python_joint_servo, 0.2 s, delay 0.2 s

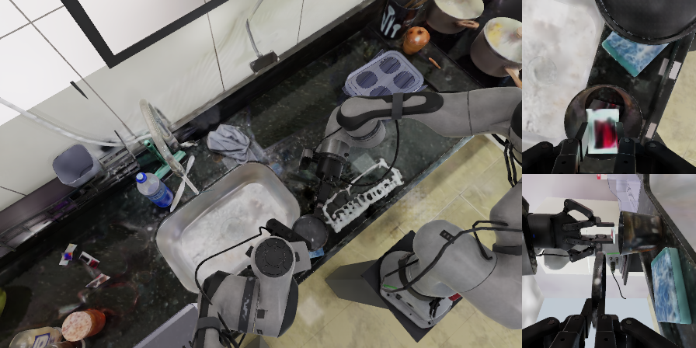R joints 99 -69 -122 -129 1 98 -39, 299 -196 125, -56 82 -3, 2 -3 -100, 10. L joints -28 -5 -22 -155 -3 150 24, 268 6 109, -1 0 -100, -95 -32 1, 32. Camera 254 44 1027, 25 -19 -95, -61 -80 0
right.servo_j([1.733, -1.210, -2.135, -2.243, 0.018, 1.706, -0.673])
right.gripper.move(0.010)
left.servo_j([-0.483, -0.085, -0.378, -2.700, -0.051, 2.612, 0.420])
left.gripper.move(0.032)

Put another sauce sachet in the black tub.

right.gripper.move(0.000)
left.servo_j([-0.471, 0.031, -0.374, -2.709, 0.044, 2.729, 0.351])
left.gripper.move(0.000)
